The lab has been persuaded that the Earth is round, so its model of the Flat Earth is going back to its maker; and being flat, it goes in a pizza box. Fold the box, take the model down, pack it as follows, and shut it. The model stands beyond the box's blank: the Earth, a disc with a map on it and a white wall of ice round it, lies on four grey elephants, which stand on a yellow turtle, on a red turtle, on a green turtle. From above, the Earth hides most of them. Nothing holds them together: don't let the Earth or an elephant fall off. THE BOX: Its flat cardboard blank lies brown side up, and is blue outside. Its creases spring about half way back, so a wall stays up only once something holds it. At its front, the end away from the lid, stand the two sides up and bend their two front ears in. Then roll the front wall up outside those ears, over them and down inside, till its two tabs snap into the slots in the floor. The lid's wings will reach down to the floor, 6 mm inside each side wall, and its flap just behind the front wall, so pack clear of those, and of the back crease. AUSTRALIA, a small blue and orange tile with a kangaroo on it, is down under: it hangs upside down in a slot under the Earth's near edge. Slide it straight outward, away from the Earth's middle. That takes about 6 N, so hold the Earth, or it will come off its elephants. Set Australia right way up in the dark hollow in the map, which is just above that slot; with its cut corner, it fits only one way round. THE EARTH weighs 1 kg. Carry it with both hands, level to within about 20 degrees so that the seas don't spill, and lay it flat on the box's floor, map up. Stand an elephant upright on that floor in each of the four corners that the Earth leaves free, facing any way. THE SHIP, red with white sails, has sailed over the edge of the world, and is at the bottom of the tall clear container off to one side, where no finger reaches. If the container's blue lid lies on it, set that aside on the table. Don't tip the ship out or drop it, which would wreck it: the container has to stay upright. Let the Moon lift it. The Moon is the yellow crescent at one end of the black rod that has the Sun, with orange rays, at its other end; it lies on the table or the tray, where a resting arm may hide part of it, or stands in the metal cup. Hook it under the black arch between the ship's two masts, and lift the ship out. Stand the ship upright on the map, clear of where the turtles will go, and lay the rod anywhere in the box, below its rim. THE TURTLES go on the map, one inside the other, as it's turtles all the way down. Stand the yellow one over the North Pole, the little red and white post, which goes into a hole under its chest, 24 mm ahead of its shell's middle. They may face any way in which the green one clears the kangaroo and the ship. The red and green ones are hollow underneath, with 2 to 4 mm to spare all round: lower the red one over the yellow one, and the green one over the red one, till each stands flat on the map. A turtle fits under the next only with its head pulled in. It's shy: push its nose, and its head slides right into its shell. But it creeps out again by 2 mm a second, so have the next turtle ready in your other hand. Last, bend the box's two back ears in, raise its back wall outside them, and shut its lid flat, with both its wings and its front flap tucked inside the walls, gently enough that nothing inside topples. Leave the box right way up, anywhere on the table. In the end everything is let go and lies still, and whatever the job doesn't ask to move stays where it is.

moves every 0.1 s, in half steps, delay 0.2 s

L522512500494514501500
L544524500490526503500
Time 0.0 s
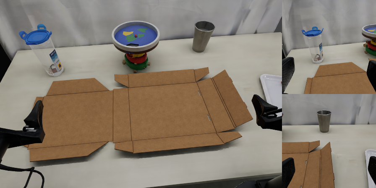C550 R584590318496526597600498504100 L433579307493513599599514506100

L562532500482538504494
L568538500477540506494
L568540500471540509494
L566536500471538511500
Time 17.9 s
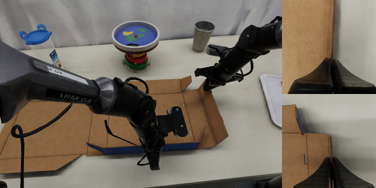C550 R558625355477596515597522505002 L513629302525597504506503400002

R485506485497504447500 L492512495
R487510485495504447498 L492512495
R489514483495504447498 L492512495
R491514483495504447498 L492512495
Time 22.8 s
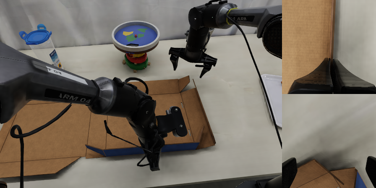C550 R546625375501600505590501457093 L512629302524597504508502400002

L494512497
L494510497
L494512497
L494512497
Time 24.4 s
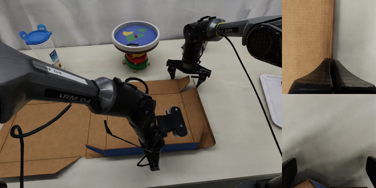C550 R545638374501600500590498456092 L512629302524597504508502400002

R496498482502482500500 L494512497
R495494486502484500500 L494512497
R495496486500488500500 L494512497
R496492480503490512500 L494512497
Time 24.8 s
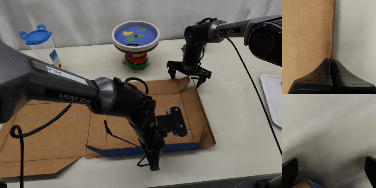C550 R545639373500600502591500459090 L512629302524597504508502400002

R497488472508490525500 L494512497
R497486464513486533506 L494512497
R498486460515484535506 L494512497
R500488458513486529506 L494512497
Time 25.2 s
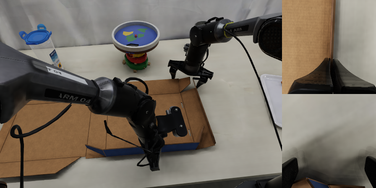C550 R545637372492599507592510462091 L512629302524597504508502400002

R500492458512488523500 L494512497
R500494460510492519500 L494512497
R499498468505492510500 L494512497
R499502470503496506491 L494510497
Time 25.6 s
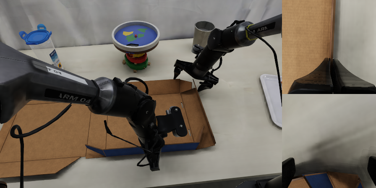C550 R545634368474595516589530466098 L512629302524597504508502400002

R499504470503498506491 L494510497
R501506468505500507495 L494512497
R501510464505500507500 L494512497
R501512466504500504500 L494512497
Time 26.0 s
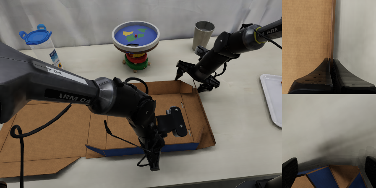C550 R545633365468593521586537466090 L512629302524597504508502400002

R501512470 L494512497
R500512474496494500500 L494512497
R502512476496492498500 L494512497
R502512478494492497500 L494512497
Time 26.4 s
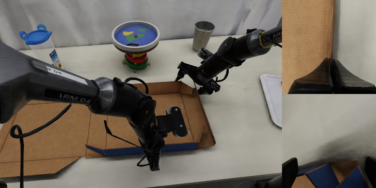C550 R545633364466590526584542464090 L512629302524597504508502400002

R502512478494492497500 L494510497
R502510476494492497500 L494512497
R502510478494492497500 L494512497
R502510480494494497500 L494512497
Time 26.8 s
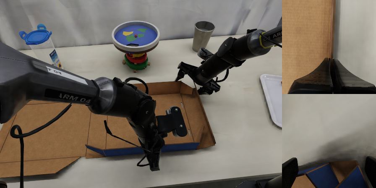C550 R545633364466590526584542465090 L512629302524597504508502400002

R500510482494496497500 L494512497
R499510484496496498500 L494512497
R501508490 L494512497
R501508492 L494512497
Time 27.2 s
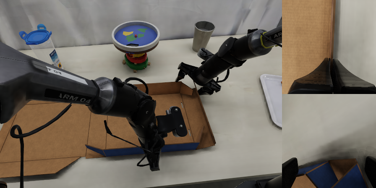C550 R545633363466590525584542466090 L512629302524597504508502400002

R501508494 L494512497
R501508494 L494510497
R489506493500496504491 L494512497
R477506492501492506491 L494512497
R481508492500494504495 L494510497
R483508492496498500500 L494512497
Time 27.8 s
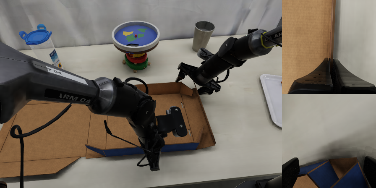C550 R544632363465590525585542468085 L512629302524597504508502400002

R481502492491500489492 L494512497
R475498490486500481492 L494512497
R467494491484500473500 L494512497
R459492492483502470500 L496512498
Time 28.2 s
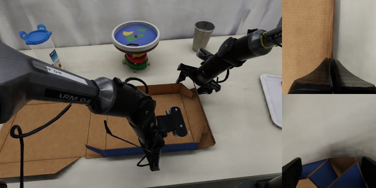C550 R544632362467591524587539470078 L512629302524597504508502400002

R451492492488500477506 L496512500
R446490493491498485506 L496512500500506502498
R442486497495498488505 L496510500502506502498
R440482499495498488500 L496512502502506502498
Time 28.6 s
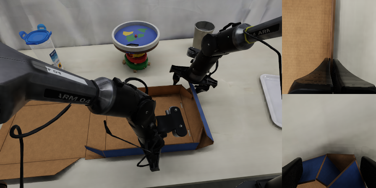C550 R542632361483597516593521471079 L512629301523597503509501400002

R446484501497500494500 L498512502502508502498
R448484501499502494500 L500510502504508502498
R447484503499502494500 L500510502504508502498
R446482503499502494500 L500512502502508502498
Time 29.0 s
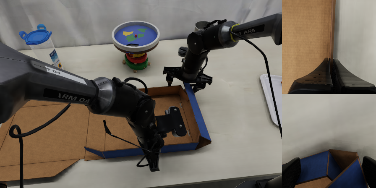C550 R539631360494599511596509474083 L511629301523597503509500400002

R449482504 L498512502502508502498
R449482504502504500500 L500510502504508502498
R447482505502504500500 L500510502504508502498
R445482505502504498500 L500512502504508502498
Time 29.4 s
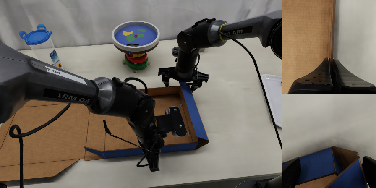C550 R536631359502600508597500476083 L511629301523597503509500400002

R447482505502504498500 L500512502502508502498
R451484506504504502500 L500510502502508502498
R457486508505504507500 L500510502504508502498
R461486509505504510500 L498512502504508502498
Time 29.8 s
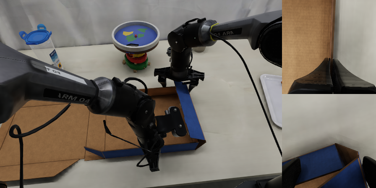C550 R534630359509599506597493477083 L511629301523597503509500400002

R461486509505504510500 L500512502504508502498
R461488509505504510500 L500510502502508502498
R461486509507506513500 L500510502502508502498
R465488509507504513500 L500512502504508502498
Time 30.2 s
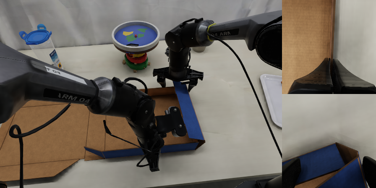C550 R534630359510599505597492476083 L511629301523597503509500400002

R473490508505502510500 L498512502504508502498
R481492506503502506500 L500510502504508502498
R487494507504502504500 L500510502502508502498
R493496507 L500512502502508502498
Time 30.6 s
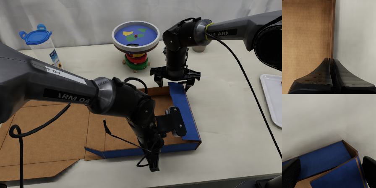C550 R530629358507600506597494475083 L511629301523597503509500400002

R499498506 L500512502504508502498
R499498506 L498512502504508502498
R499498506 L500510502504508502498
R499498506 L500510504502508502498
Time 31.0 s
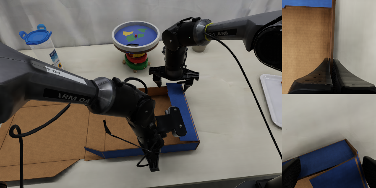C550 R530629358507600506597495474083 L511629301523597503509500400002

R499498506 L500512502502508502498
R497498506 L500512502504508502498
R499498506 L498512502504508502498
R499498506 L500512502504508502498
R498498504 L500512502502508502498
R500498504 L500510502502508502498
R500498504 L500510502504508502498
R500498504 L500512502504508502498
L500512502504508502498
L500510504504508502498
L500510504504508502498
L500512502504508502498
L500512502504508502498
L500510504504508502498
L500510504504508502498
